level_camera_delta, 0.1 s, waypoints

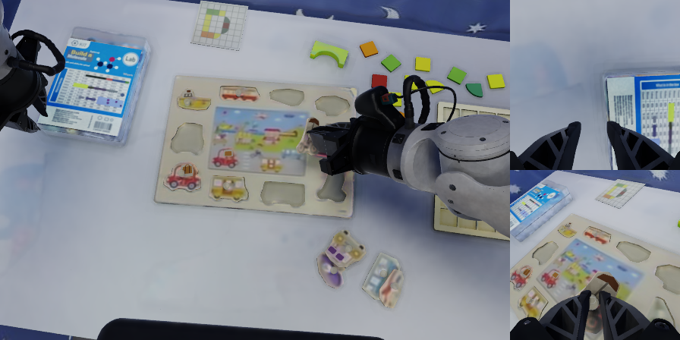R 91 700 296, -62 65 44, 75 32 58, 10. L -315 690 322, 0 100 0, 25 0 97, 24. Camera 794, 0 94 33, 100 0 0

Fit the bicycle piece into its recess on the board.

R498525502479512481490 L500500499501500502499
